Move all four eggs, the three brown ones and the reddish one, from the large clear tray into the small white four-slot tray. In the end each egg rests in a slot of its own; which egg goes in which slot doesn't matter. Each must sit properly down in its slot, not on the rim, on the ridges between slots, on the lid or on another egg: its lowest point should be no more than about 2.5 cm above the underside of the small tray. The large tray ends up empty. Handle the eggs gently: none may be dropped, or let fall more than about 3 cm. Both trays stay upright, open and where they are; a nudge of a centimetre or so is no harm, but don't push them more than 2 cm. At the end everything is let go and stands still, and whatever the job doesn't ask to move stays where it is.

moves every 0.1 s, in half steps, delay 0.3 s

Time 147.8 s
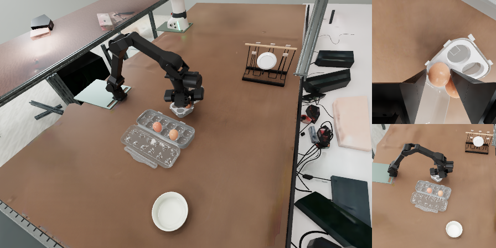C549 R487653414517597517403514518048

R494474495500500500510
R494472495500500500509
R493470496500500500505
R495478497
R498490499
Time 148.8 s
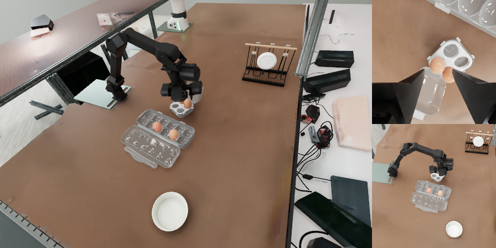C549 R485643412517597517403514518056

R498502480499506502500
R491508430490518509500
R473516370482536518500
R451520331478548525500
R432520326479550527500
R430518354480542525500
R449512407486528517500
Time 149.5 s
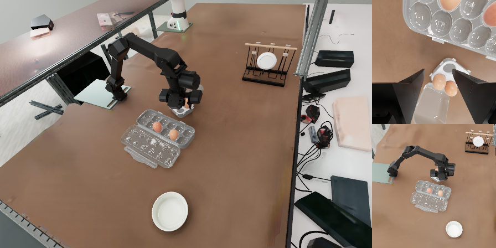C549 R482645395511599507406509533056

R476506463496512507500
R496502493
hold
hold
hold
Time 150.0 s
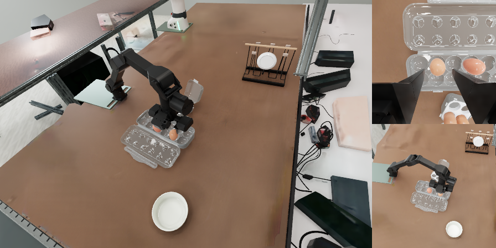C549 R470648370496600494416500555056

hold
R501510504
R504518507
R504522505
R502520499
R499520498500500500496
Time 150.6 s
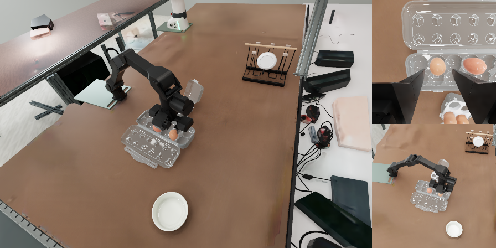C549 R470650370496600495416500554056

R498524499
R499522498
R499520498
R499514498
R500510500
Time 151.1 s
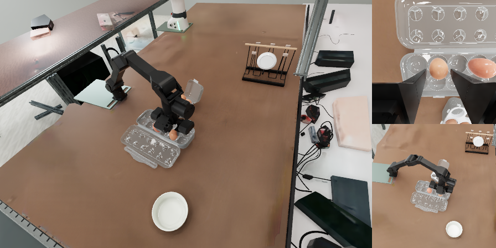C549 R470655370497600495416500555052

R498504501500500500495
R500502500500500500495
R499500498500500500492
R502498499500500500492
R500502500500500500492
